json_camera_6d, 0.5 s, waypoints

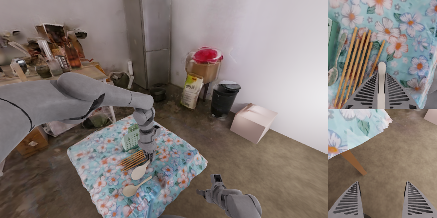R 264 496 791, 1 45 89, 100 2 -2, 119. L -83 299 781, 1 83 55, 82 31 -48, 16. Base. Camera 721, 0 -84 -54
{"right": {"position": [0.264, 0.496, 0.791], "rotation": [0.023, -0.894, 0.447, 1.000, 0.015, -0.021], "gripper": 0.119}, "left": {"position": [-0.083, 0.299, 0.781], "rotation": [0.573, -0.458, 0.680, 0.819, 0.310, -0.482], "gripper": 0.016}, "base": [0.000, 0.000, 0.000]}

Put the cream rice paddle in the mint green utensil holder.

{"right": {"position": [0.264, 0.495, 0.791], "rotation": [0.023, -0.893, 0.449, 1.000, 0.015, -0.021], "gripper": 0.119}, "left": {"position": [-0.083, 0.297, 0.780], "rotation": [0.573, -0.457, 0.680, 0.820, 0.311, -0.481], "gripper": 0.000}, "base": [0.000, 0.000, 0.000]}
